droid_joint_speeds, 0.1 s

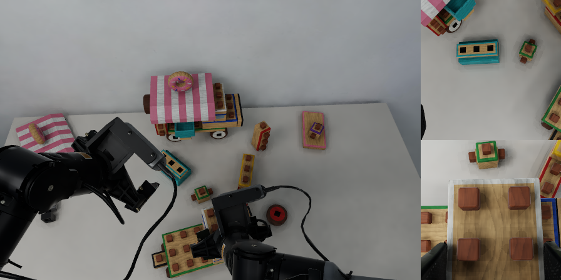R joints 72 86 -62 -33 58 74, 200 -21 171, 50 11 -86, 22 -98 0, 63. L joints -26 71 -78 -5 67 22, 277 141 306, 47 -29 -83, -70 -69 -15, 99. Camera 14 15 800, 54 -3 -84, -5 -100 0

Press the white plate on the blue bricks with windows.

[-0.01, 0.03, 0.02, 0.01, -0.02, -0.06, 0.78, 0.00, 0.00, 0.00, 0.00, 0.00, 0.00, 0.00]
